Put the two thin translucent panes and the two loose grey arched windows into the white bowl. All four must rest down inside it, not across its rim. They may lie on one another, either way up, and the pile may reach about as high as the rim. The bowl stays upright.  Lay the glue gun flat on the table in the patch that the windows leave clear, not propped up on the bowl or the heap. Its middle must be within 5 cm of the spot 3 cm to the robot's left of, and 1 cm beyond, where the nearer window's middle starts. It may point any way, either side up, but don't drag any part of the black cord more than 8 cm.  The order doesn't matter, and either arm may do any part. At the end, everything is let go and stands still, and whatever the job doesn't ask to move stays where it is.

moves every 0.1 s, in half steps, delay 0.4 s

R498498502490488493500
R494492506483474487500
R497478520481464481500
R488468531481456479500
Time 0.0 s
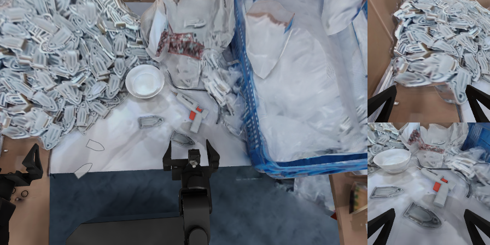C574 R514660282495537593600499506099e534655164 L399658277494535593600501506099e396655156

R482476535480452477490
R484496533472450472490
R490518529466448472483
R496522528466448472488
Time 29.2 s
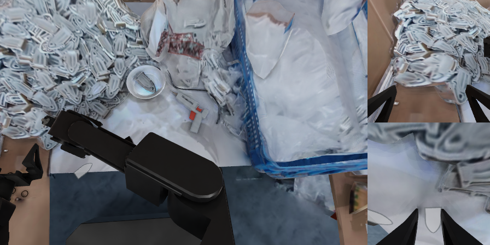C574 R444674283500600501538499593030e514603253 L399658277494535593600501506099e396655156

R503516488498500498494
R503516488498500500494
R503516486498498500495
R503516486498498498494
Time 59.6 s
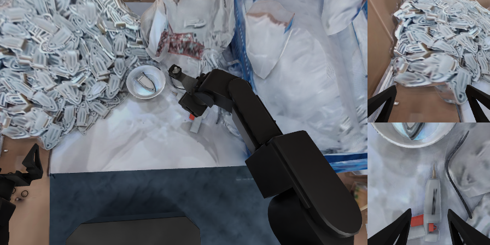C574 R514664314474595517556501583052e562592243 L399658277494535593600501506099e396655156

R504502498
R504502498
R504502498
R504502498
R504502498
R504502498
R504502498
R504502498
R508512501500502500500
R510522503500504500500
R510530503
R502532500
R496530500
R486528497
R486524497
R490522499
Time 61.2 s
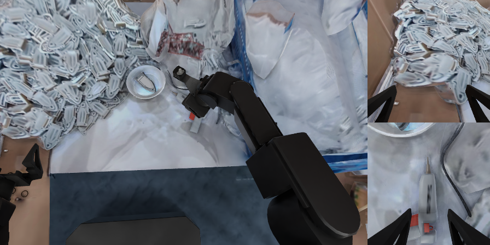C574 R518668315475595518559500581052e561593243 L399658277494535593600501506099e396655156

R492514499
R490510499
R490508497498498500460
R492508497498498500460
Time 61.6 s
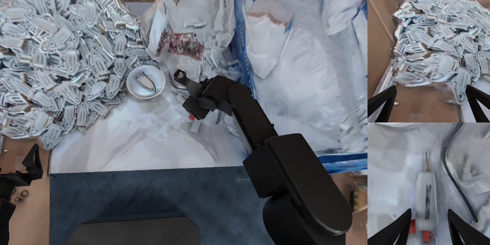C574 R517672315474595518558500581052e560594243 L399658277494535593600501506099e396655156

R494506498498500500462
R494506498498500498470
R494506498500500500469
R492506497498500500469
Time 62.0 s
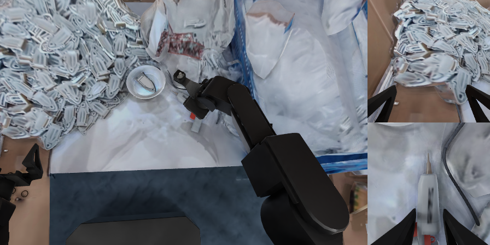C574 R517673315474595518558500582031e559594243 L399658277494535593600501506099e396655156

R492506497
R492506497
R494506498
R494506498
R492506497
R494506498
R492506497
R494506498
R492506497
R492506497
R492506497
R494506498
R492488493
R491472489
R476452464
R466436442504496504490
R451450425506490506490
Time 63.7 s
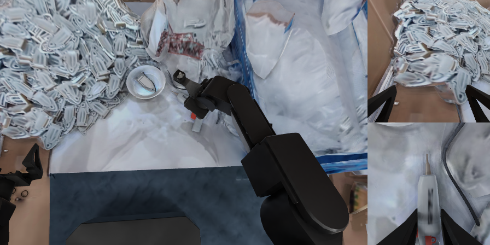C574 R517673314475595517559501581031e561594242 L399658277494535593600501506099e396655156

R441470418506490506490
R443496424502490506490
R450508435502490506490
R471516460504496504490e507526480
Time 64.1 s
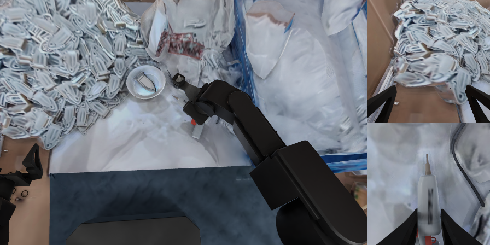C574 R516666305478596517561500579031e567594238 L399658277494535593600501506099e396655156

R480518471504496504490e505524482
R487514487
R488504499
R490502499
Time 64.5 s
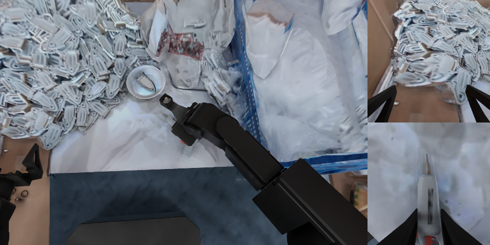C574 R508670293477596516558500581031e571598233 L399658277494535593600501506099e396655156

R492502497
R494500496
R494500496
R492500497
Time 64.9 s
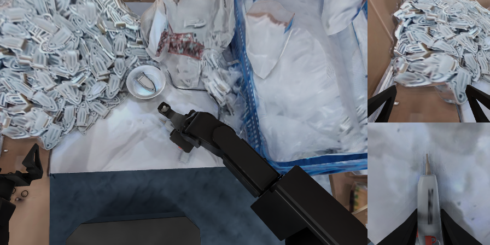C574 R508673291475595517558500581031e572600231 L399658277494535593600501506099e396655156

R492500497
R492500495
R492500495
R494500496
R494500498
R492502497
R492500497
R492500495
R492500495
R494500496
R494500498
R494500498
R492500495
R492500497
R492500495
R492500497
R492500495
R494500496
R492500495
R494500498
R492500497500498502519
R494500496500498500519
R494500498500500500518
R492498499
R490496499
R490496499
R490496499
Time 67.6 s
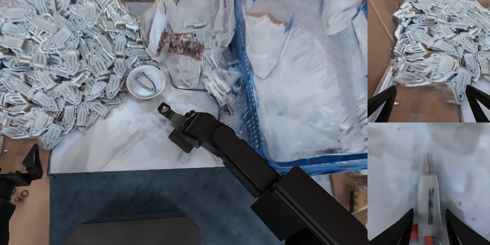C574 R508673291476595517558500581048e572600231 L399658277494535593600501506099e396655156

R492478497
R492462497
R495432492502496504500
R507406490506498504500
R514402495510498505500
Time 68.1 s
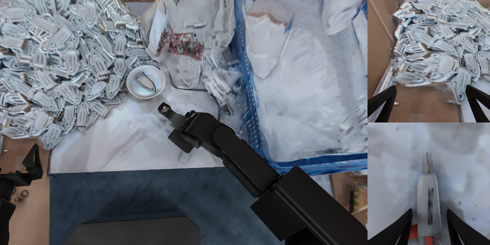C574 R509673291477596517559500581049e573600230 L399658277494535593600501506099e396655156

R511414491508496505500
R503440488506496504500
R499452492506496504500
R496464500504498504500
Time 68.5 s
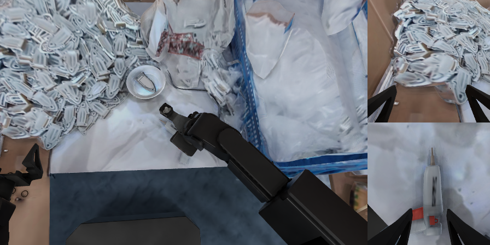C574 R511663287477596516559501581049e576597228 L399658277494535593600501506099e396655156

R494470506506498502500
R493474510506498502500
R491474507506498502500
R493476510
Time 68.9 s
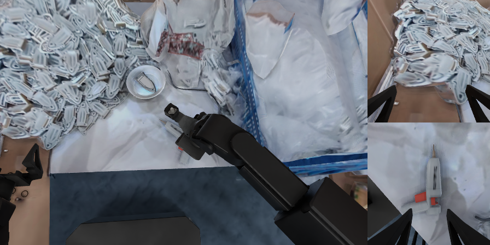C574 R513658284476596515558502581049e580593225 L399658277494535593600501506099e396655156

R493476508504498502500
R493476508
R493476510506498502500
R493476510506498502500
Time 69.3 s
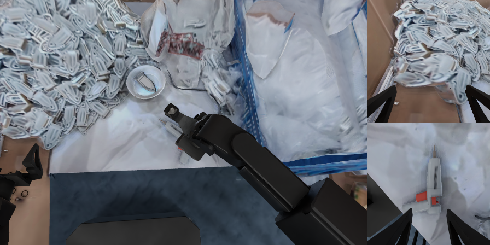C574 R513658284476596515558502581049e581593225 L399658277494535593600501506099e396655156

R493476510506498502500
R493476510506498504500
R493476510506498504500
R495478510
R497478510
R497478508
R497478508
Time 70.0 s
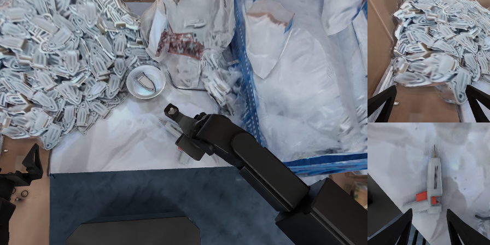C574 R513657284476596515558502581049e581593225 L399658277494535593600501506099e396655156

R495478510
R493478508
R493478510
R493478508
R493478508
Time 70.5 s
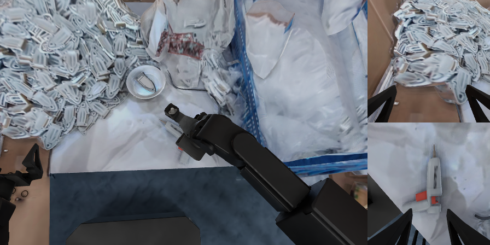C574 R513657284476596515558502581049e581593225 L399658277494535593600501506099e396655156

R493478508
R493478508
R493478508
R495482508
R498488506
R500494502
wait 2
R498496500
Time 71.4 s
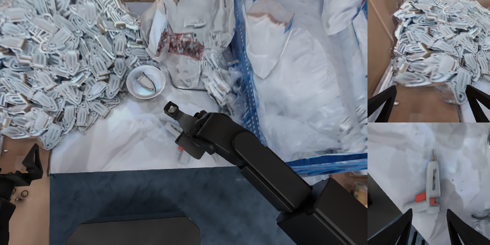C574 R512655285475595517558500582049e581592225 L399658277494535593600501506099e396655156

R498496502
hold
hold
hold
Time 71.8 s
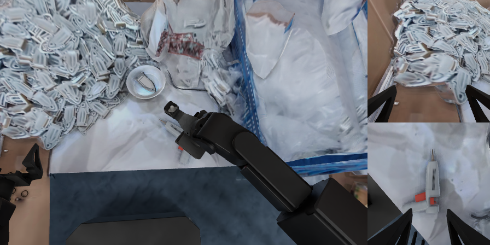C574 R512655285475595517558500582049e581592225 L399658277494535593600501506099e396655156

hold
hold
hold
hold
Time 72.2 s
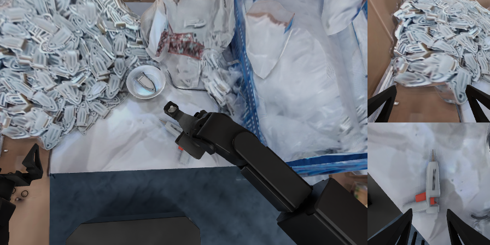C574 R512655285475595517558500582049e581592225 L399658277494535593600501506099e396655156

hold
hold
hold
hold
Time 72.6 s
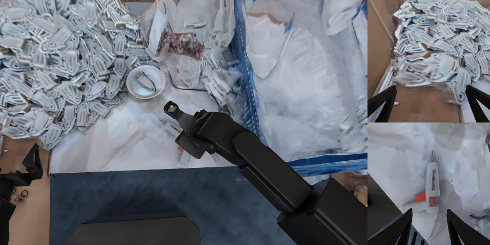C574 R512655285475595517558500582049e581592225 L399658277494535593600501506099e396655156

done
